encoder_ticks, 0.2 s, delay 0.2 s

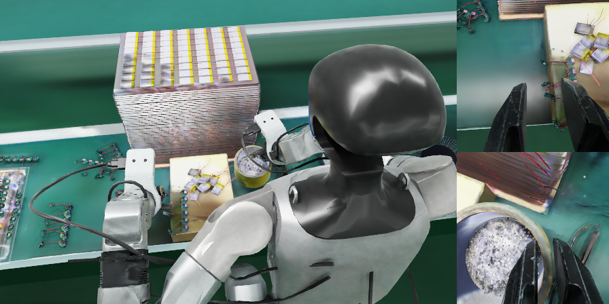R joints -50 -13 48 -14 104 44 -88, 268 37 79, 56 19 -81, 35 -94 2, 11. L joints 51 53 76 -47 -86 70 -6, 154 292 141, 66 -4 -75, -6 -100 0, 25. Camera -217 184 723, 61 -8 -79, -12 -99 0
1475,1899,2590,1894,3236,2554,1048,11,2626,2652,2913,1516,1069,2844,1984,25

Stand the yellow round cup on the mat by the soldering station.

1473,1904,2586,1889,3247,2554,1042,8,2626,2652,2913,1516,1069,2844,1984,25
